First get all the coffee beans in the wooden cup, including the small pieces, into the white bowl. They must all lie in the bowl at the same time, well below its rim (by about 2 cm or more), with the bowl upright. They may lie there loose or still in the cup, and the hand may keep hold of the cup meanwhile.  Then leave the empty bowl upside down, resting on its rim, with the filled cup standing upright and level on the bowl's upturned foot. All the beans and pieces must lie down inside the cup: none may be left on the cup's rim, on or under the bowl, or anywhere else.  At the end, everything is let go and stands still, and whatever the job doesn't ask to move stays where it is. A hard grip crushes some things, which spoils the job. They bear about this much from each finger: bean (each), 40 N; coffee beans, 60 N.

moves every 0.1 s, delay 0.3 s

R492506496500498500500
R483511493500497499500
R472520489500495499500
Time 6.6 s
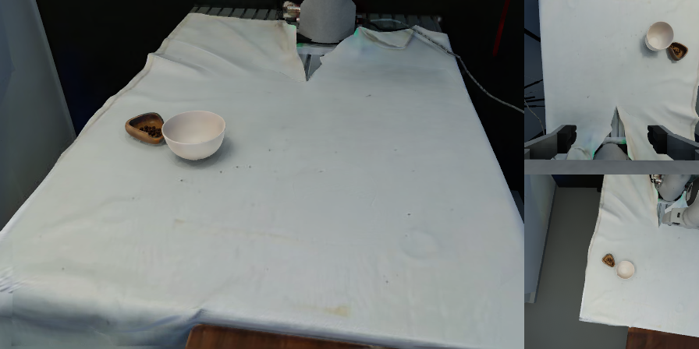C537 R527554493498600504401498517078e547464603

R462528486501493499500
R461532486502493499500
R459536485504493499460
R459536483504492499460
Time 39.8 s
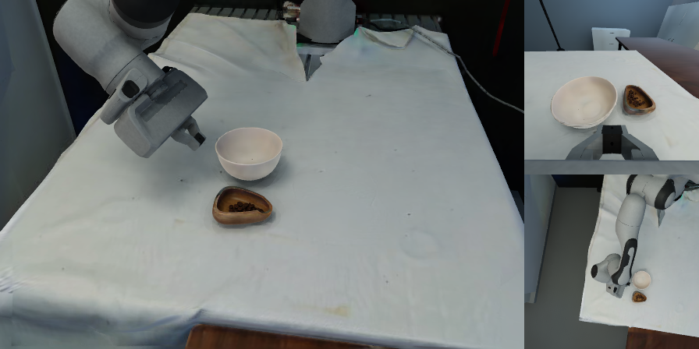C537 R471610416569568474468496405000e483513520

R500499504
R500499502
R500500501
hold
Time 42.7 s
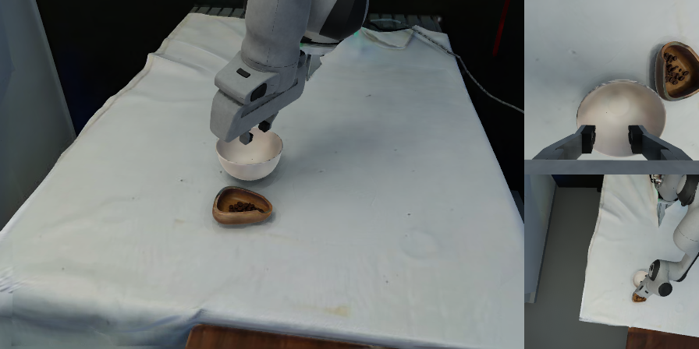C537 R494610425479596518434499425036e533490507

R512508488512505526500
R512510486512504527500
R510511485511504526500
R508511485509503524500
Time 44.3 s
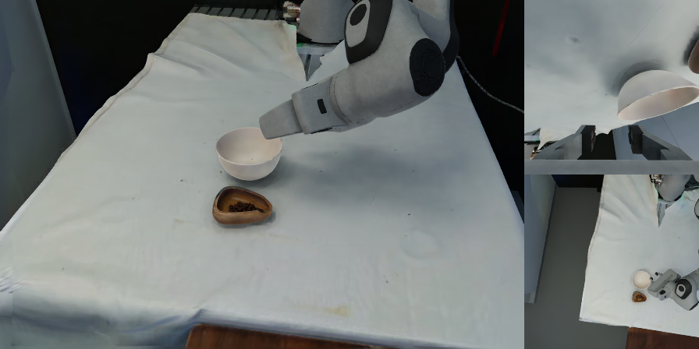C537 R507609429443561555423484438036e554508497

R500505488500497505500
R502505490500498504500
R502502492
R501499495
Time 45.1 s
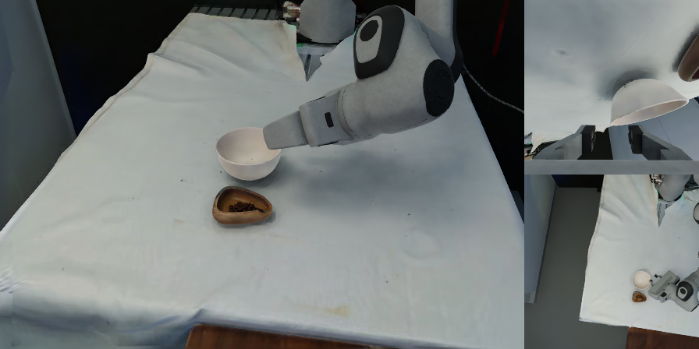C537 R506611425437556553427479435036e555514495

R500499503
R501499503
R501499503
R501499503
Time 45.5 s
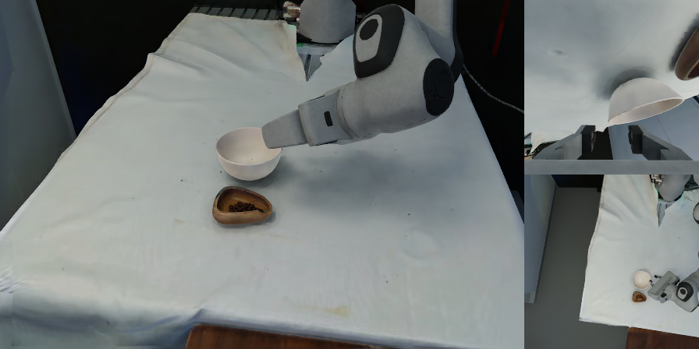C537 R506611425437556553427479435036e555514495

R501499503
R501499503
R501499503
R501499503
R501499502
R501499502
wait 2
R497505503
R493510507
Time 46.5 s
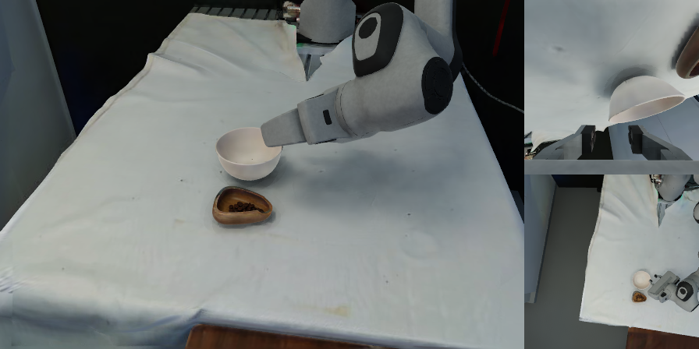C537 R505610426437556553427479435036e555513496

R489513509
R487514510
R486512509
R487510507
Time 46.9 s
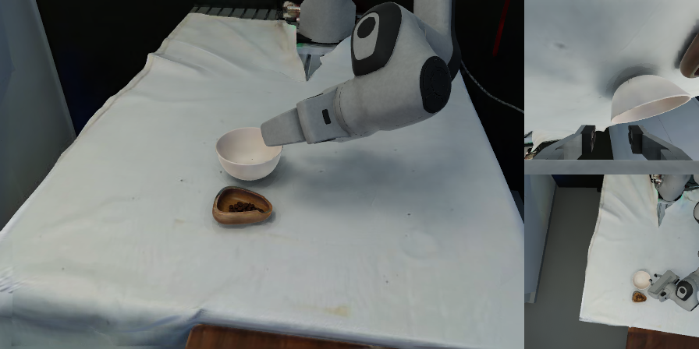C537 R505612427438557554426480435036e555513496

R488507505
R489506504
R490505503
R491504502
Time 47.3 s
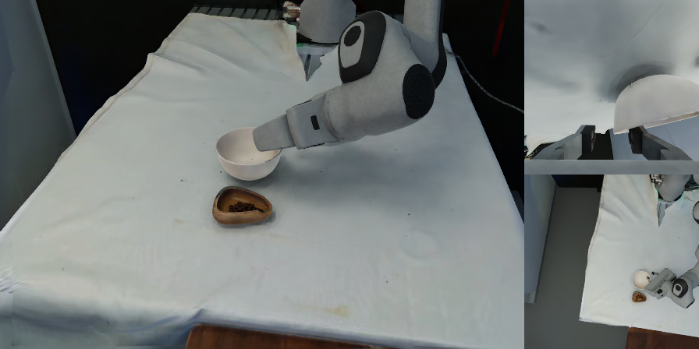C537 R502616431439557554426482435036e554513496

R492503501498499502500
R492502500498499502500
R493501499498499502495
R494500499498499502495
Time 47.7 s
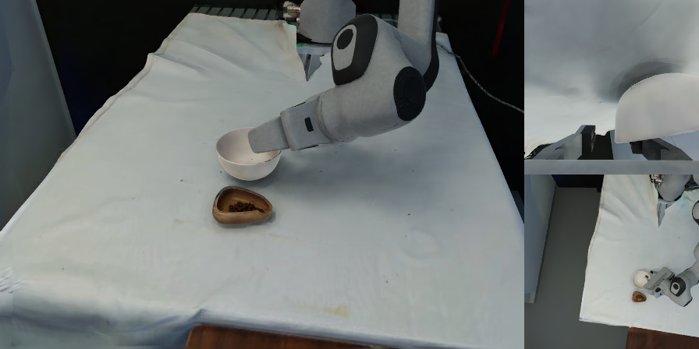C537 R500617432439558554426482435036e553512496

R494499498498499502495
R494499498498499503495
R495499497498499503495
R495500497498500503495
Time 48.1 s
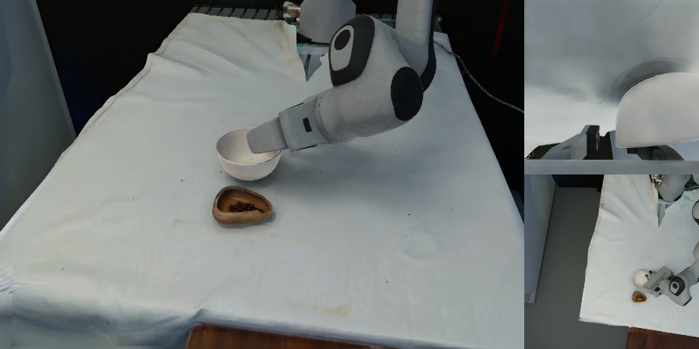C537 R500618433439558554426482435029e553512496

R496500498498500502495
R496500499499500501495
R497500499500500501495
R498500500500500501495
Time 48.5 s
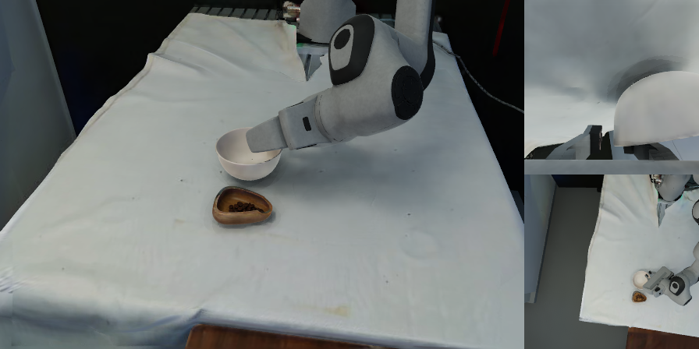C537 R499617432438558553426480435013e553512496

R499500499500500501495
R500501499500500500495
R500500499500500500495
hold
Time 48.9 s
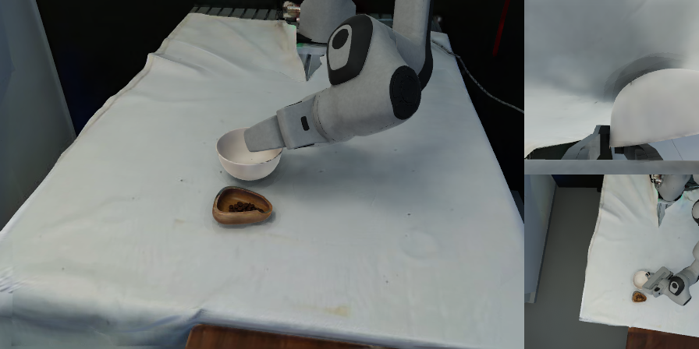C537 R499617432438558553427480435004e553512496

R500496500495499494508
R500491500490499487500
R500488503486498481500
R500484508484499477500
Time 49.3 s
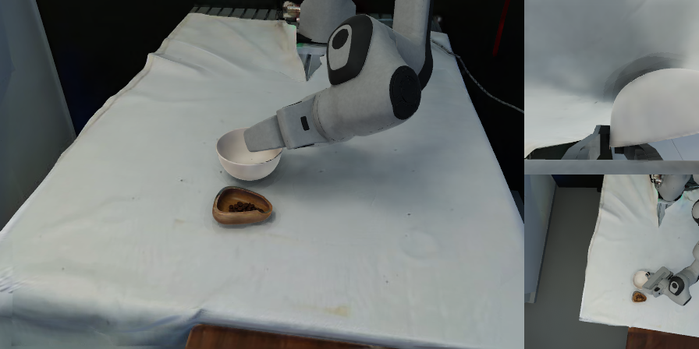C537 R498617432438558552427479435004e552510496

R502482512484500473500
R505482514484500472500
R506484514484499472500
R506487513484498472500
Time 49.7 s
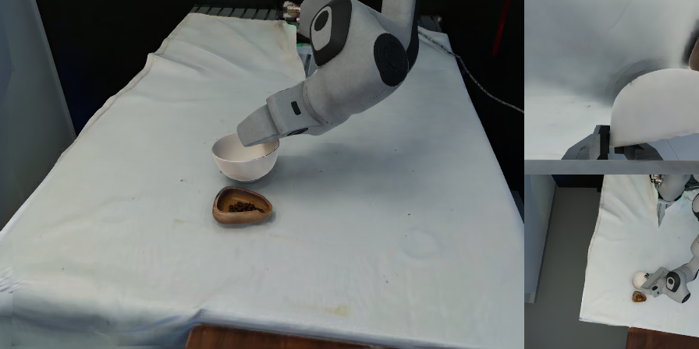C537 R496616430446575539426480436004e548501500

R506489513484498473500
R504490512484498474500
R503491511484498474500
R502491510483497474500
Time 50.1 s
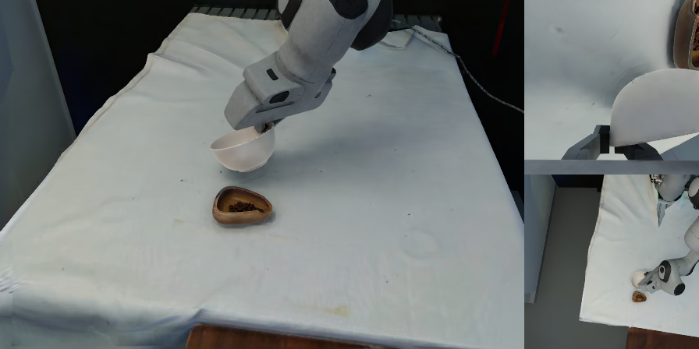C537 R496612433466591523423487438004e539489507

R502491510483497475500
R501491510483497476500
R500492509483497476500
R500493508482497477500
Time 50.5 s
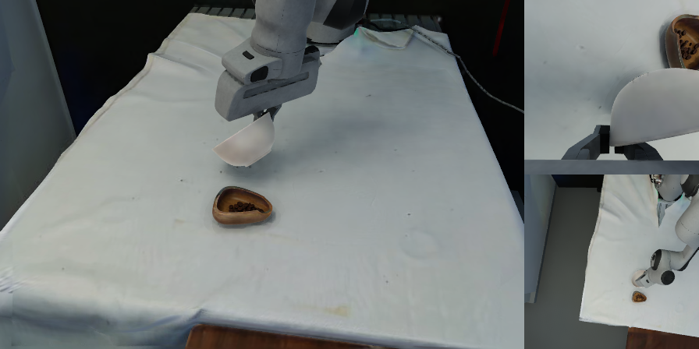C537 R496611435490599506422495438004e529483514

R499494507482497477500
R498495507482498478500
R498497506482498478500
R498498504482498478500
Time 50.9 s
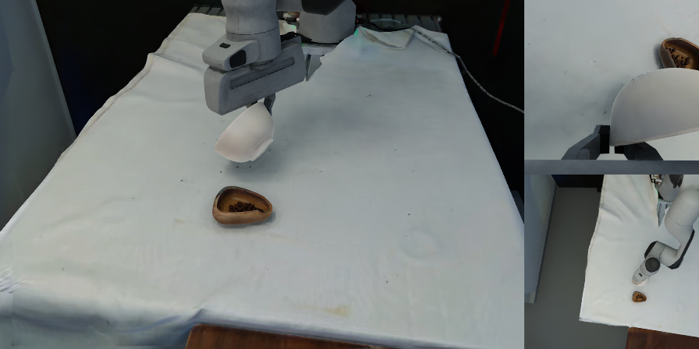C537 R495610437514598488423503436004e517480521

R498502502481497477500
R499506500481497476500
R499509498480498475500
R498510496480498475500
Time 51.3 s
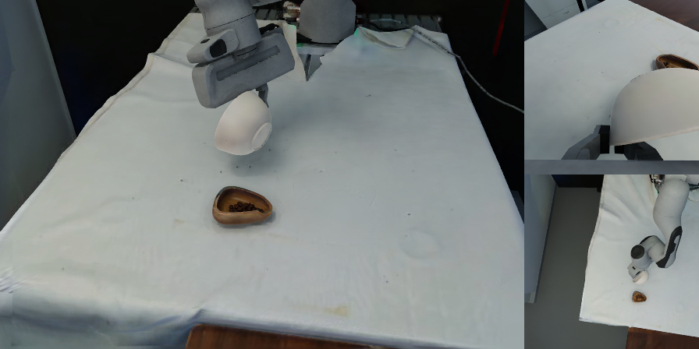C537 R494608441534590472425507434004e505480529

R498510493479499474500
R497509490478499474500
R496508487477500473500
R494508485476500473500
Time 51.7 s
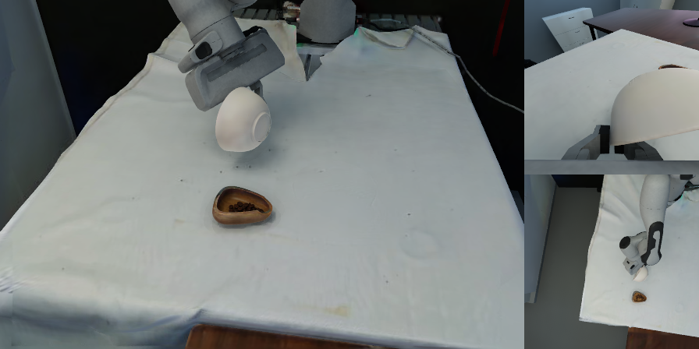C537 R494610445553575461430513430004e492485536

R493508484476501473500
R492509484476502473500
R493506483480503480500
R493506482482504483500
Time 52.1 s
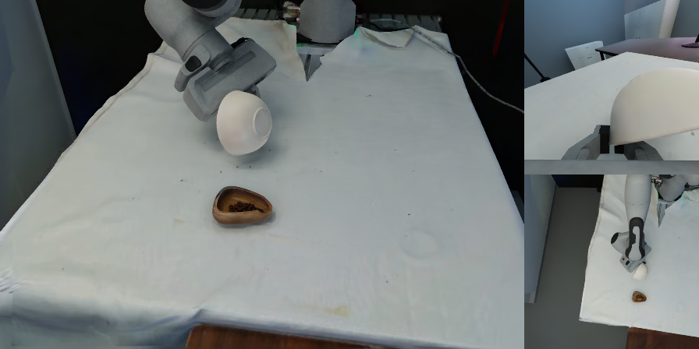C537 R494613447570554453436517425004e480494542

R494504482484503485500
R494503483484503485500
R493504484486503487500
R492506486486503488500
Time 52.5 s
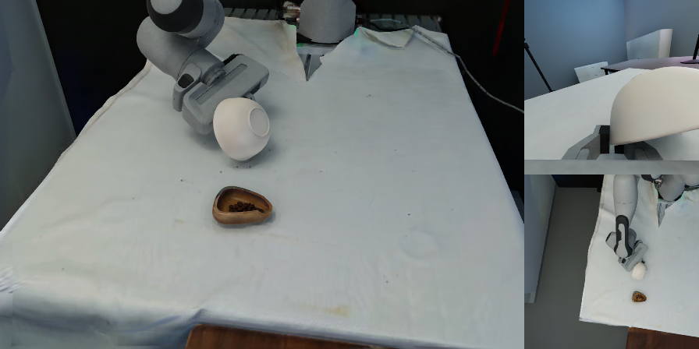C537 R494616448577535447439518423004e472505546

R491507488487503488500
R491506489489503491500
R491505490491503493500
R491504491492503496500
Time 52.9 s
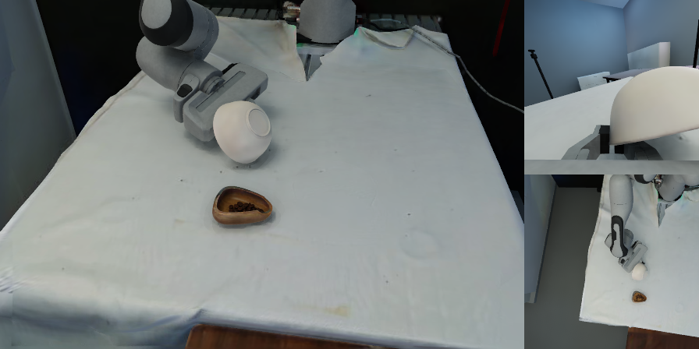C537 R494617446580524445441518421004e468511547

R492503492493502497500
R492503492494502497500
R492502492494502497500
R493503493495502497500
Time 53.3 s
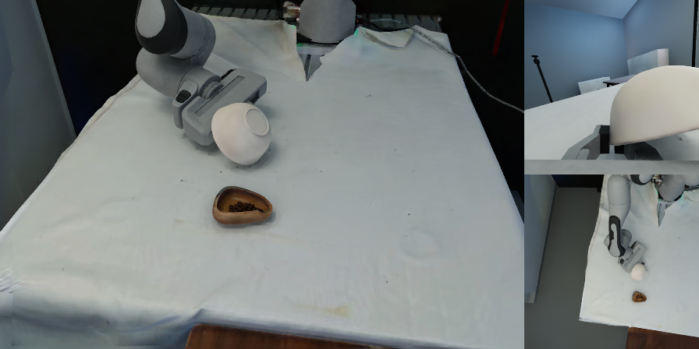C537 R494618446581519444441517421004e467515548

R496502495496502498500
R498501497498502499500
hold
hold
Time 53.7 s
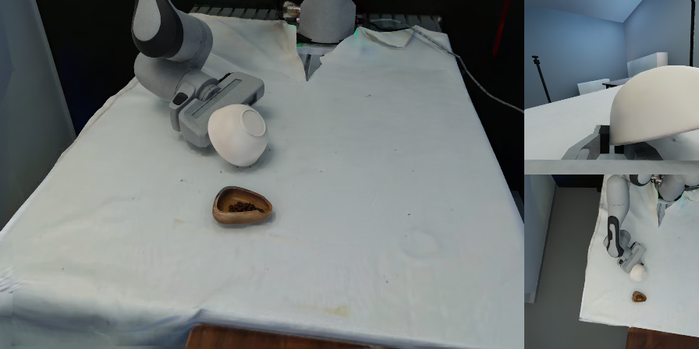C537 R492618444580515442440515421004e466517548

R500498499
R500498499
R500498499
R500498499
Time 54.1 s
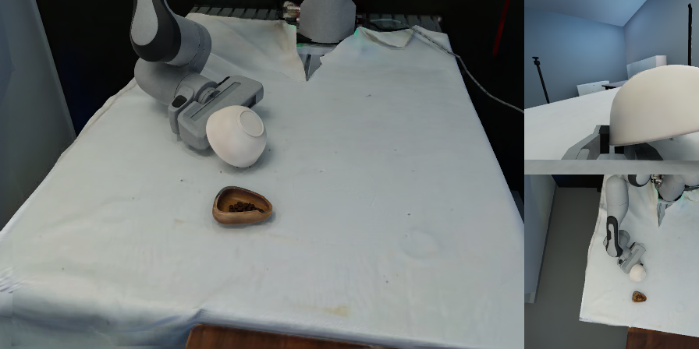C537 R492619444580514442440514421004e465519549

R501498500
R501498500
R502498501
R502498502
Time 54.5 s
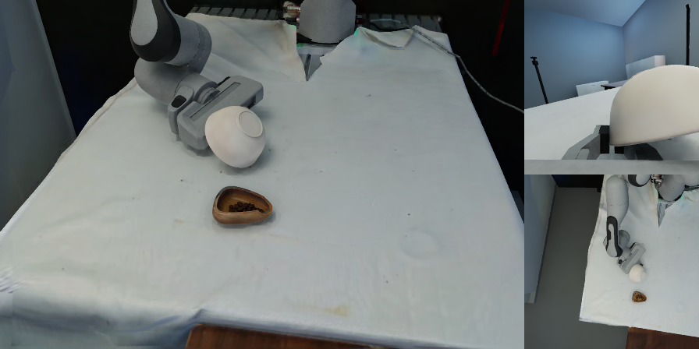C537 R491619444579514441439514422004e465519548

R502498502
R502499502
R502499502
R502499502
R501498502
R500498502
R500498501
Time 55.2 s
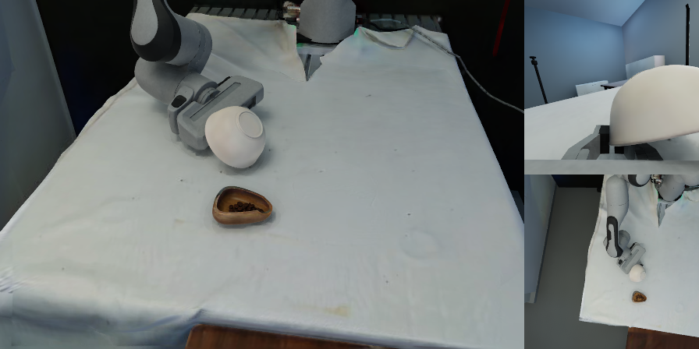C537 R492619443579514441439514422004e465519548

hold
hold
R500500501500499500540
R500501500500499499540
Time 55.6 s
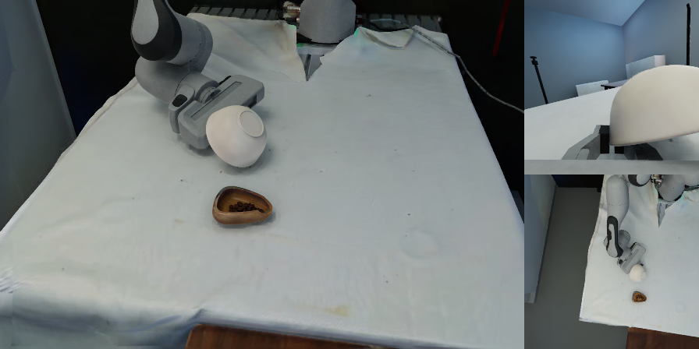C537 R492618444579515441439514422004e466518548

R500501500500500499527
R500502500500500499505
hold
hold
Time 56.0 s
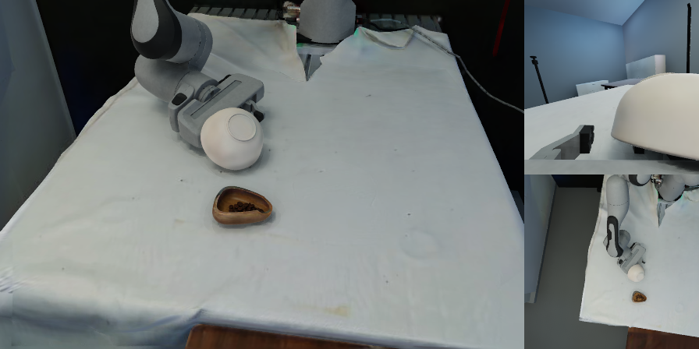C537 R492618444579515441439514422046e466518549

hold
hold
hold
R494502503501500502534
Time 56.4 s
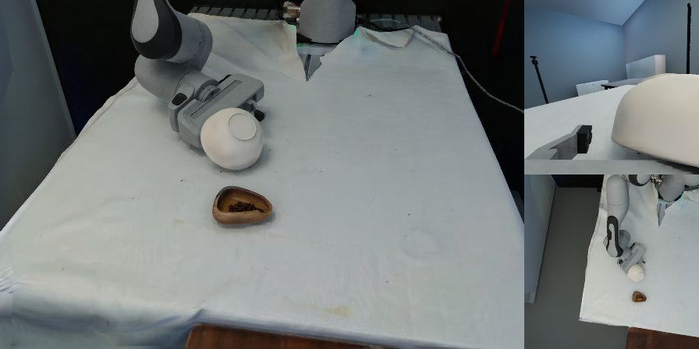C537 R492618444579515441439514422044e466518549

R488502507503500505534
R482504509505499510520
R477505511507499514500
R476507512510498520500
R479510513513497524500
